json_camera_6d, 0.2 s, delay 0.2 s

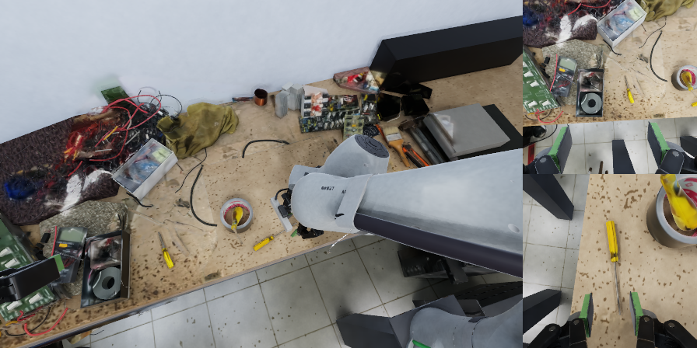R 82 145 711, -35 58 74, -46 -79 40, 45. L -338 139 363, -13 -1 99, 96 -26 13, 88. Camera 775, 0 -45 -89
{"right": {"position": [0.082, 0.145, 0.711], "rotation": [-0.817, 0.202, -0.541, -0.461, -0.791, 0.402], "gripper": 0.045}, "left": {"position": [-0.338, 0.139, 0.363], "rotation": [-0.261, -0.965, -0.040, 0.956, -0.264, 0.126], "gripper": 0.088}}

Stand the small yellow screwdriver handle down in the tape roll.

{"right": {"position": [0.057, 0.170, 0.753], "rotation": [-0.769, 0.238, -0.593, -0.530, -0.756, 0.384], "gripper": 0.046}, "left": {"position": [-0.338, 0.139, 0.362], "rotation": [-0.261, -0.965, -0.040, 0.956, -0.264, 0.126], "gripper": 0.088}}
